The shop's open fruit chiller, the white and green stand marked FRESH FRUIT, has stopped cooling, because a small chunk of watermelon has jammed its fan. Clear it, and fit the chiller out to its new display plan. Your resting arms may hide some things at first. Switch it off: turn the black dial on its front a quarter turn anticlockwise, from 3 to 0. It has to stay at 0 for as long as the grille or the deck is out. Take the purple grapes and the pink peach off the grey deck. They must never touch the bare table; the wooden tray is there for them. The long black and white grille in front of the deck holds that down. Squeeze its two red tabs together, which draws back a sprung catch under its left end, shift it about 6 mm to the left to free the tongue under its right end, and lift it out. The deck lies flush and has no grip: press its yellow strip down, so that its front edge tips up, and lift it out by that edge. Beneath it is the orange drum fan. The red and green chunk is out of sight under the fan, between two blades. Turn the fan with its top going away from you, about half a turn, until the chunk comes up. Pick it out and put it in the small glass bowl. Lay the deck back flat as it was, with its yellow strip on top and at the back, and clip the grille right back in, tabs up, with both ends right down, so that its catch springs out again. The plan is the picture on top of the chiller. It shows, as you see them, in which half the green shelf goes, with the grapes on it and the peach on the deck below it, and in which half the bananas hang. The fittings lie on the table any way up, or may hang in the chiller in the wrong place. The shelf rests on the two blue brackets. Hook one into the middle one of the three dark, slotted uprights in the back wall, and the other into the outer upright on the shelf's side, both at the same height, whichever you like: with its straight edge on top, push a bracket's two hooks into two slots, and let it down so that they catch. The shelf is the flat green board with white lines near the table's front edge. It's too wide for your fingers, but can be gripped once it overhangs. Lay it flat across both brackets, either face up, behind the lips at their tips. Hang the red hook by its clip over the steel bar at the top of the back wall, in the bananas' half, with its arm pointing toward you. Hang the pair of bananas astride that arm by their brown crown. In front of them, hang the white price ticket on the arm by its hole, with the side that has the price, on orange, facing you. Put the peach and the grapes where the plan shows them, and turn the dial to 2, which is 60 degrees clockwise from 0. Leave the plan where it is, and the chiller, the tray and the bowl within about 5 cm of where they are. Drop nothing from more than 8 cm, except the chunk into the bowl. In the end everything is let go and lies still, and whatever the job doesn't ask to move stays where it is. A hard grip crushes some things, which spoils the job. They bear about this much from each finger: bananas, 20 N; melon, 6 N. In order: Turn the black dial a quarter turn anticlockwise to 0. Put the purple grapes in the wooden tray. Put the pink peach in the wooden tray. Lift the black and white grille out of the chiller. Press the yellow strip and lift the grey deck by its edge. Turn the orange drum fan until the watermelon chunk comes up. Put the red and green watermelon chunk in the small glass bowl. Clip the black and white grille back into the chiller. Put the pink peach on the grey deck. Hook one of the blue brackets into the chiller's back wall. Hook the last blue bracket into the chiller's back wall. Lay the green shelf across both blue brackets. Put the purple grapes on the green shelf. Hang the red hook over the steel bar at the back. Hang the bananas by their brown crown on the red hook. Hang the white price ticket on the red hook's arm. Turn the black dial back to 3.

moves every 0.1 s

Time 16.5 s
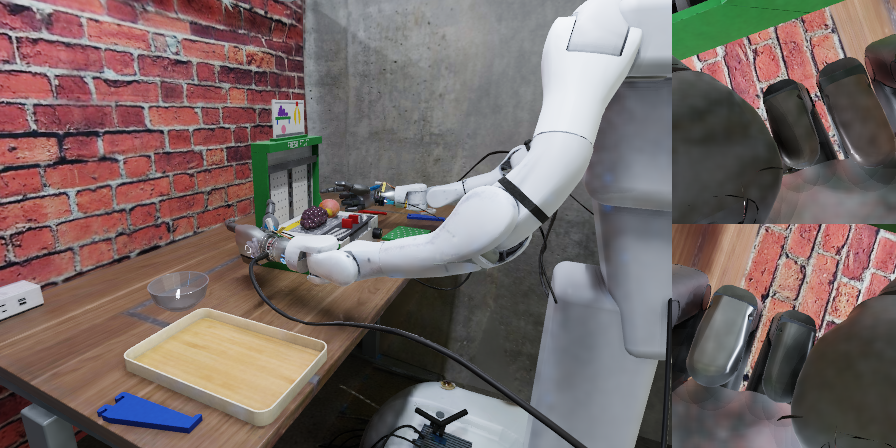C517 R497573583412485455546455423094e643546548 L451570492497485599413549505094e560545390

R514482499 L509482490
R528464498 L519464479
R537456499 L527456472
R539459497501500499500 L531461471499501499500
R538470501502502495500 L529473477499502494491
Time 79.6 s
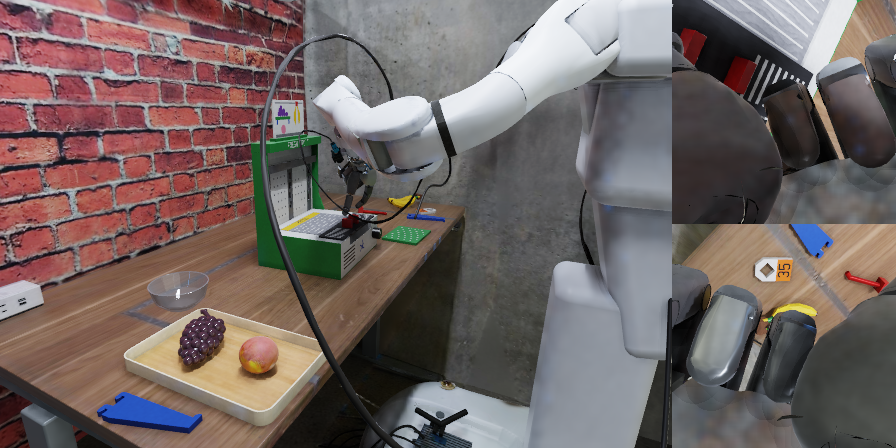C517 R615526613451582471484459410094e715469550 L508569514455587520539499592075e527515399

L501502500e498496500
L501502500e498496500
hold
hold
hold
L501509501
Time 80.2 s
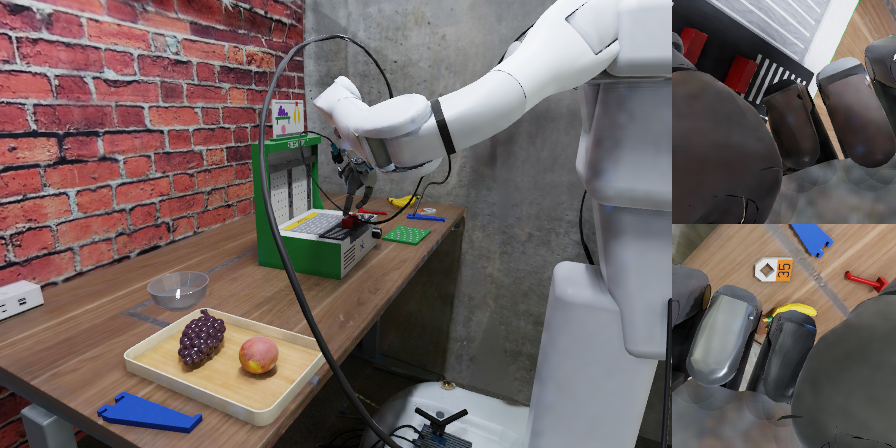C517 R615526613451582471484459410094e715469550 L508570514454587520539499592075e527515399

L501517501
L503522501
L503523500
L503515500499500499460
L503507499499500499460
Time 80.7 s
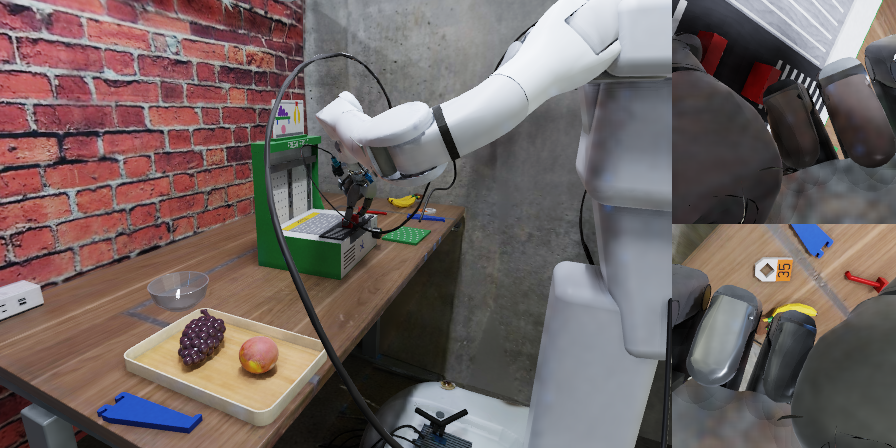C517 R615526613451582471484459410094e715469550 L508578514454587519539500592054e528517399

L501501500500500499460
L500500500500500500463
L500500500500500500463
L500500500500500500463
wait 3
L499500499
L499494499
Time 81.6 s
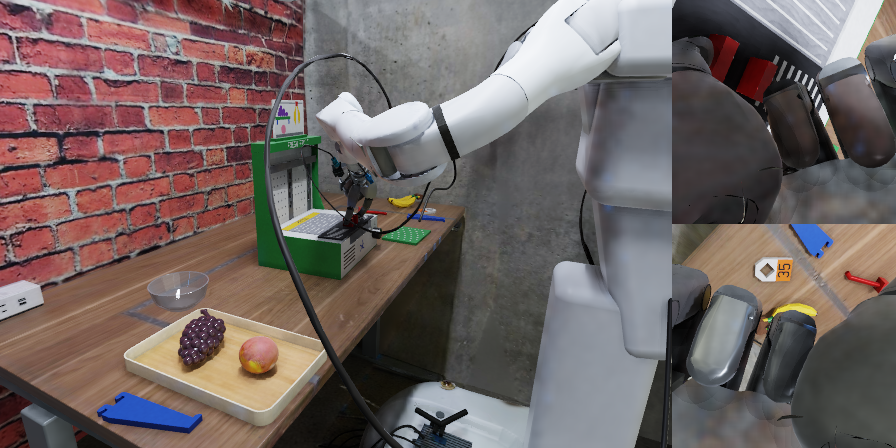C517 R615526613451582471484459410094e715469550 L509578514455587519539500592040e528517399

L499488499
L500478500
L500470501
L497479502
L495490502
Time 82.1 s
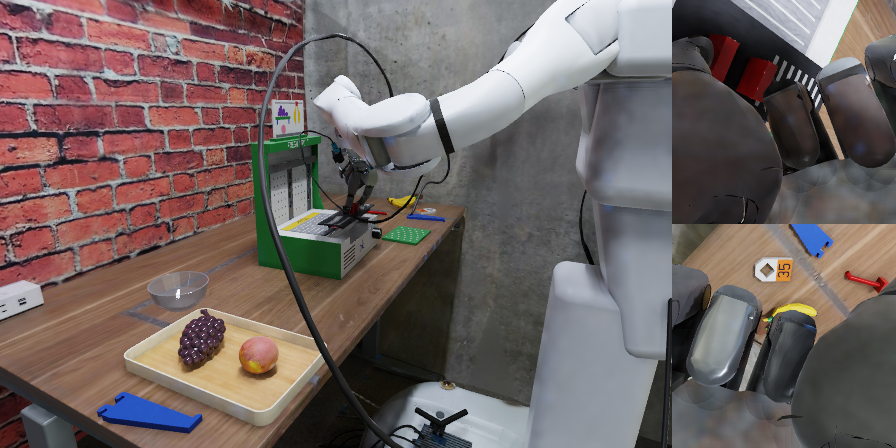C517 R615526613451582471484459410094e715469550 L509570514455587519539500592040e526514400

L499498500
hold
hold
hold
L513497495501502501490
L527496489501504501490
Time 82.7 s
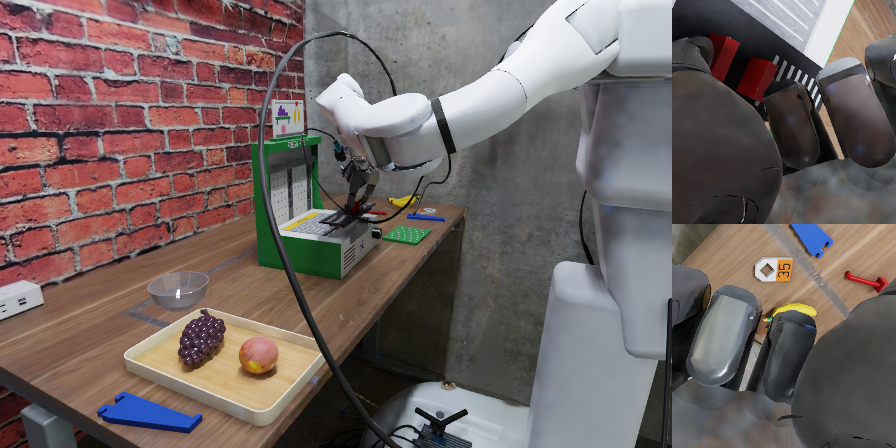C517 R615526613451582471484459410094e715469550 L512568513455587520541500591040e527515398

L536497485501504501490
L521499490
L521504491500501501490
L527508489
L537510487499501501490
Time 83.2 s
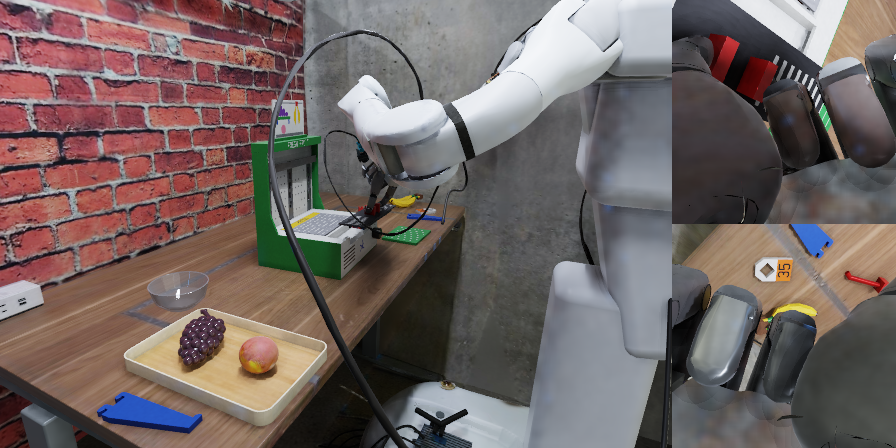C517 R615526613451582471484459410094e715469550 L523568508453586522543500590040e530517391

L531521489498500500490
L525529493499498499490
L522534493498497499490
L516537495499498497490
L508537498500498496490
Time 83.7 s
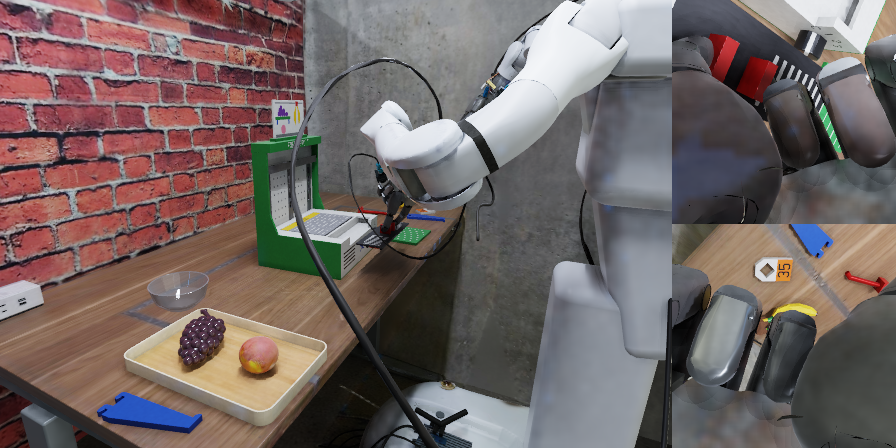C517 R615526613451582471484459410094e715469550 L533582505453586520540501592040e536523386

L503533499500497496490
L503523499500498497490
L503519500
L502517500
L503516499
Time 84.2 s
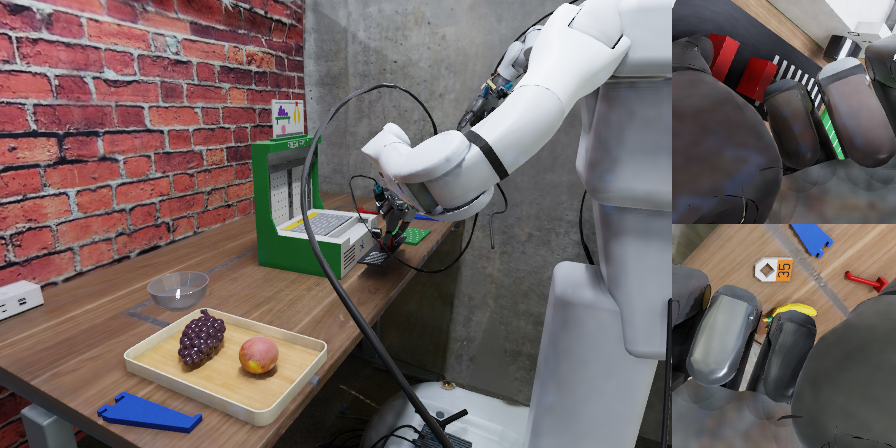C517 R615526613451582471484459410094e715469550 L533592505454587519538500592040e539527385

L503513500
L502511500
L502510500
L502510500
L502509500
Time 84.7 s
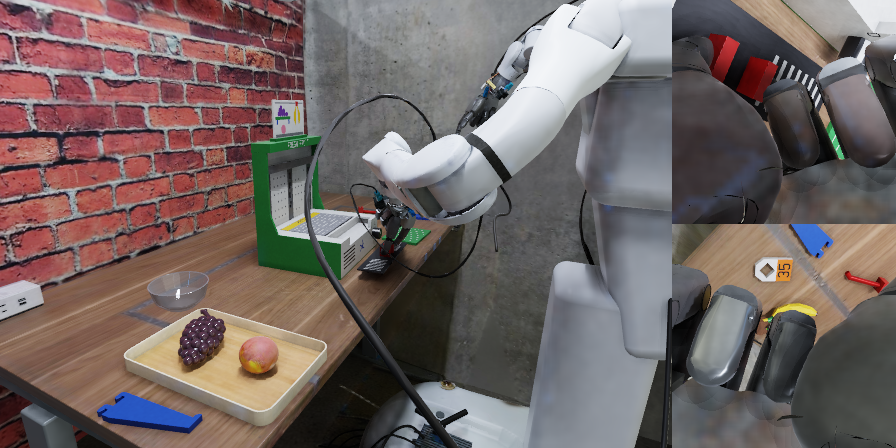C517 R615526613451582471484459410094e715469550 L534597505455587519538500592040e540528386

L502509500
L502507500
L502504499500500499540
L502502500500500499540
L500501500500500500533
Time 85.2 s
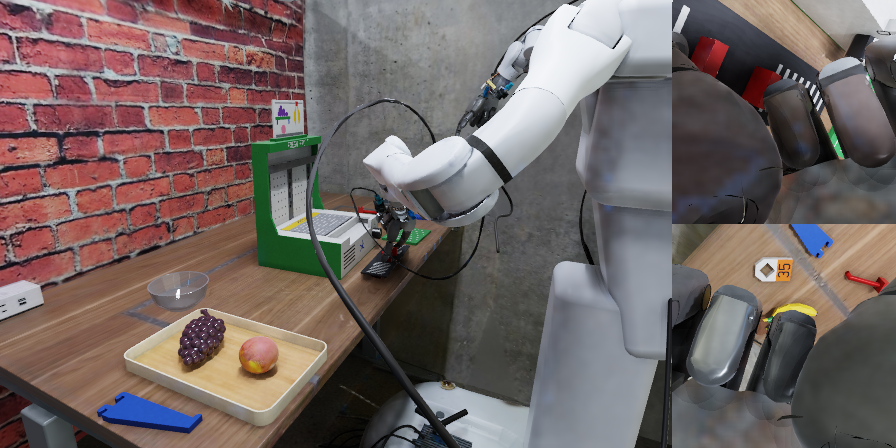C517 R615526613451582471484459410094e715469549 L534598505455587519538500592072e541529386

L500501500500500500507
hold
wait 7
R493502489504495505500 L500486500
R486504478507490511500 L500471500
R484506471508488514488 L493461499
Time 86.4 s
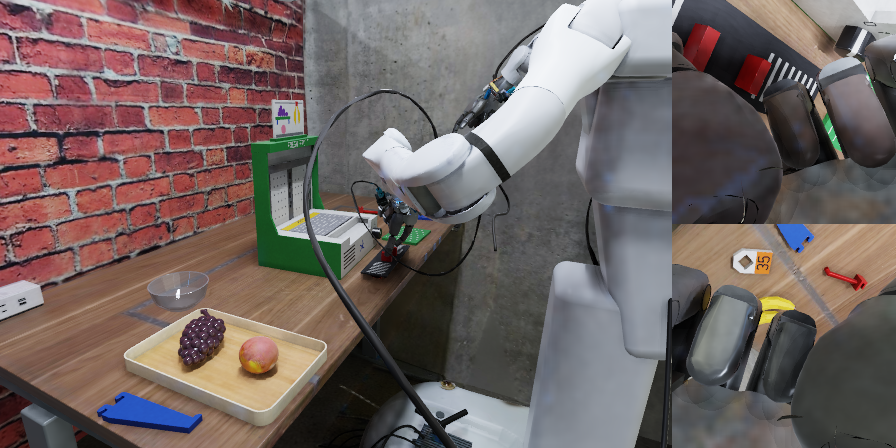C517 R611527608445579472496465407091e719472544 L535593504457588518538500592075e540527385

R484507472508489514488 L486460496502501501500
R490506481505493508500 L487474496
R491505484504495506500 L478482492502502499488
R489503484506494507500 L474484487503505496488
R487505480506493509500 L462481483504504496495
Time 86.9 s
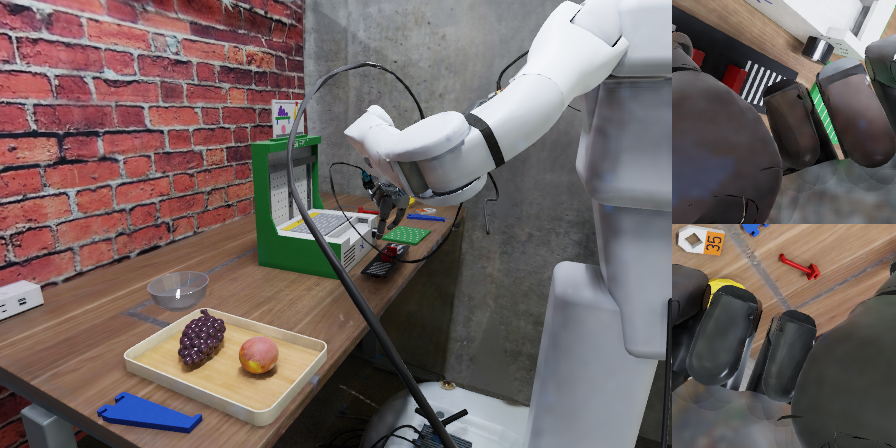C517 R606529600438574474512475404082e725479533 L530582501461589524543494590066e536520382

R492505486503495506500 L471487488502501498500
R491505486503495506491 L471487489501500498489
R488504484506494507491 L471485488501502497488
R486506479506493508500 L462482485501501497500
R490505484504496505500 L473486490
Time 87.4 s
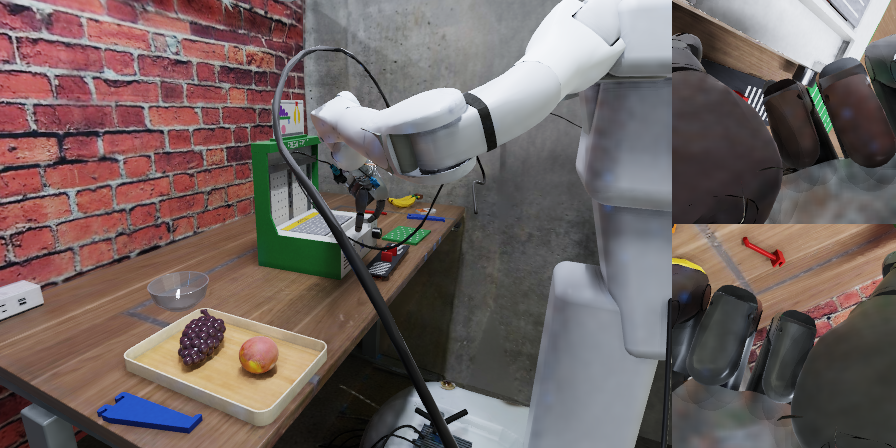C517 R600530592432568474524488404074e727484526 L516576495469591529546488588054e532513380

R489505485504496505500e501514491 L472486493499499499487
R485505482506494507500e500516491 L469485493499499498487
R483506478507493509500 L462481494499498499500
R489505485504496506500 L474486496
R489507486504497505494 L474488502499498500488
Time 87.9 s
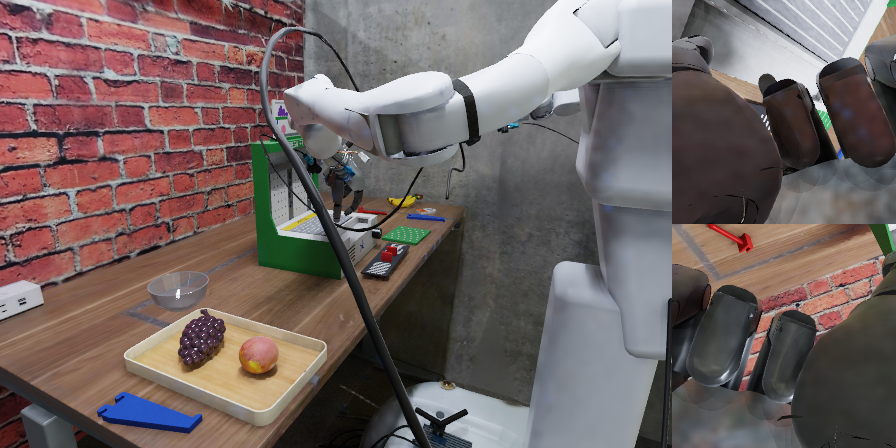C517 R593533584427563475534502406072e728490522 L502569492471592526544489589037e528507384

R484506483508495506494 L469489505499497500488
R481508477508494507500 L462486507499497501495e485481519
R487506484504496505500 L475488505e488482512
R486507484505496505494 L476493511499498504500
R481508481509495506494 L474498519500498505500
